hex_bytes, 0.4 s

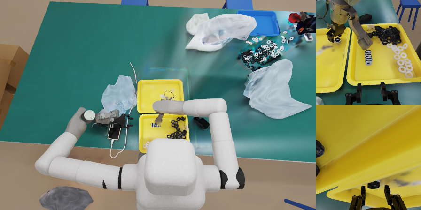R 95 1198 466, 30 86 41, -81 0 58, 39. L -183 1112 308, 87 50 2, 3 0 -100, 39. Camera 1226, -1 93 36, 100 1 0

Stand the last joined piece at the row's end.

82C7F983F80680F815C448008008008008008006E2
